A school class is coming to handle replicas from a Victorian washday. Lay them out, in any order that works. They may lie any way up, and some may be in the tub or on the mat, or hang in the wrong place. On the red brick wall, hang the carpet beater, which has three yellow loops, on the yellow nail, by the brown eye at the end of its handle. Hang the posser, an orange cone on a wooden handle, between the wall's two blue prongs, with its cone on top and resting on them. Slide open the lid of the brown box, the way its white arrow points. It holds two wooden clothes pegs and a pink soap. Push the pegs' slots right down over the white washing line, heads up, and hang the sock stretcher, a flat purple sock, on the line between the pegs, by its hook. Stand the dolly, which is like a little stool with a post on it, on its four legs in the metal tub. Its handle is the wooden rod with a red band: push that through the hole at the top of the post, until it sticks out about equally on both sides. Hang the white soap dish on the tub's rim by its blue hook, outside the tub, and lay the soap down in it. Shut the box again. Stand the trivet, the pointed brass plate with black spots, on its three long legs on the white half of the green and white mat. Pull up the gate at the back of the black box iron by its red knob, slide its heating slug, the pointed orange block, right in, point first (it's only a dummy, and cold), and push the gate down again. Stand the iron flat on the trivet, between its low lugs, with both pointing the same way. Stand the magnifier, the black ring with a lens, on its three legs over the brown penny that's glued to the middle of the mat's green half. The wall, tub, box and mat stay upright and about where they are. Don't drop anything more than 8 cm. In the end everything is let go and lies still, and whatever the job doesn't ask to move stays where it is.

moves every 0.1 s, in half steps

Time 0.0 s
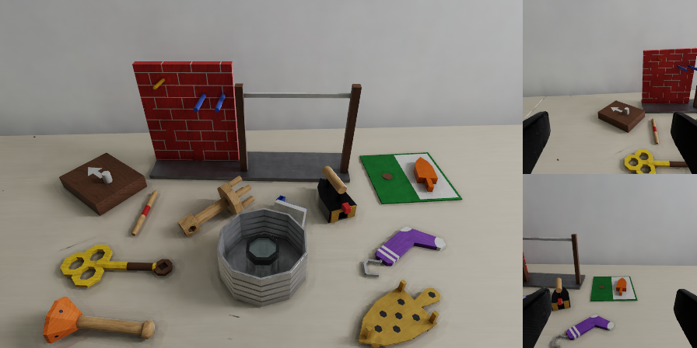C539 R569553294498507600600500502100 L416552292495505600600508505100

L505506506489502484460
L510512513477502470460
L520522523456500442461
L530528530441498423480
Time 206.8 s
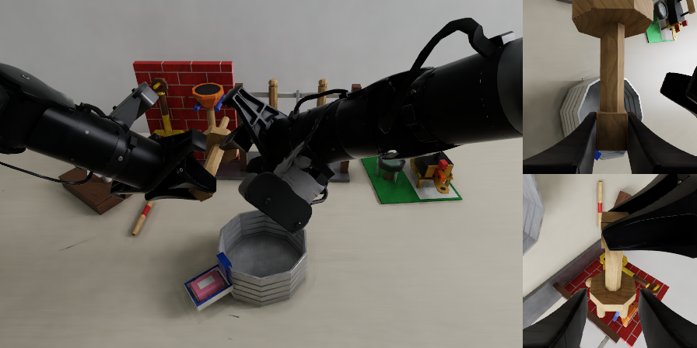C539 R489565339434553554438422501040 L479576334564570532577439478022

R476514522500500503494
R464524531
R459530534
R463528530
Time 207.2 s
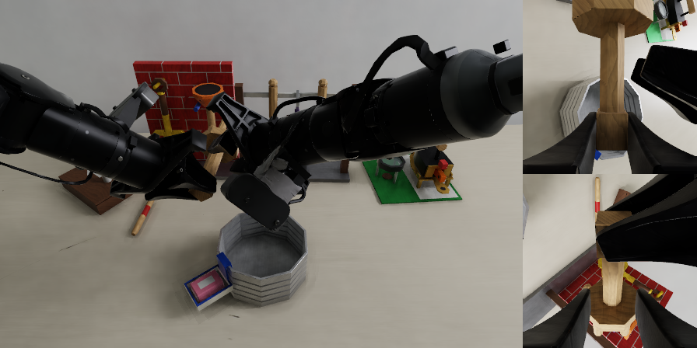C539 R483570344434552554439421501036 L479576334564570532577439478022

R469522524
R482512514
R492504507
hold
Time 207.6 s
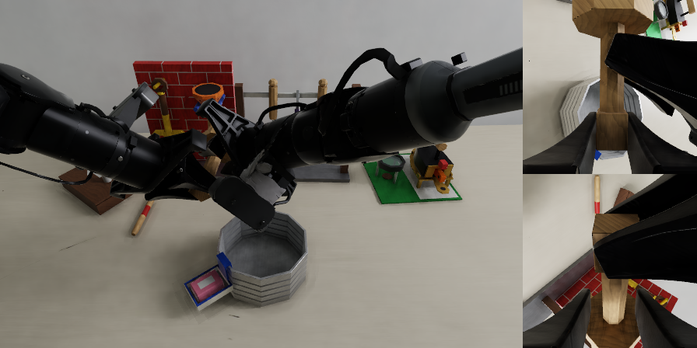C539 R480572346434552554439421501036 L479576334564570532577439478022

hold
hold
hold
R500498500500500500465
R500498500500500500465
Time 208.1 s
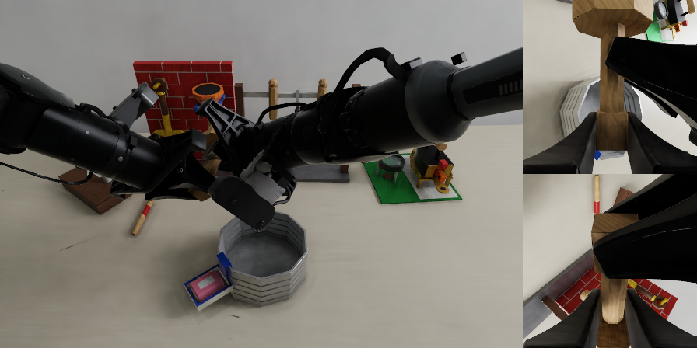C539 R480572346434552554439421501019 L479576334564570532577439478022

R500498500500500500481
R500500500500500500484
R500498500500500500484
R500500500500500500484
hold
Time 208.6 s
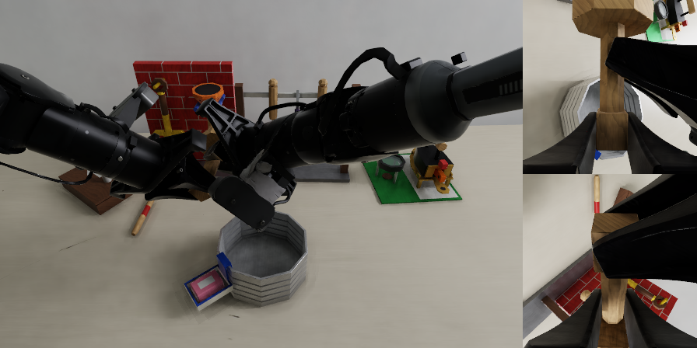C539 R480572346434552554439421501018 L479576334564570532577439478022

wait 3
L500500500500500500516
L500500500500500500516
L500500500500500500513
hold
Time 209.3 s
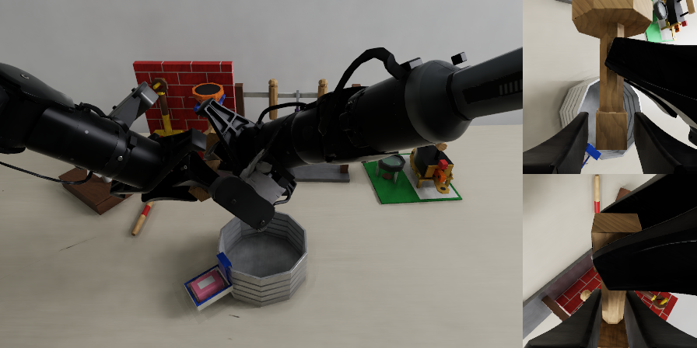C539 R480572346434552554438421501018 L479576334564570532577439478037

hold
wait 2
L483484492
L466466485
R507498490486506512490 L432444471502496504500
